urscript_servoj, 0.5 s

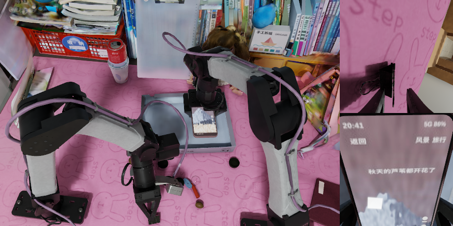R joints 33 123 97 -63 0 24, 348 -87 60, 1 0 -100, 16 -99 0, 78. L joints -62 107 52 -45 44 12, 17 34 30, -67 -22 -71, -66 -26 70, 22. Camera -213 -49 834, 58 7 -81, 12 -99 0
servoj([0.5719, 2.1498, 1.6888, -1.1026, 0.0064, 0.4104]) # right
rq_move(34) # right
servoj([-1.0786, 1.8592, 0.9032, -0.7915, 0.7667, 0.2035]) # left
rq_move(192) # left

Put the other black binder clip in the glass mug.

servoj([0.5738, 2.2030, 1.5868, -0.9623, -0.0058, 0.4058]) # right
rq_move(66) # right
servoj([-1.0725, 1.8523, 0.8994, -0.7690, 0.7649, 0.2117]) # left
rq_move(255) # left
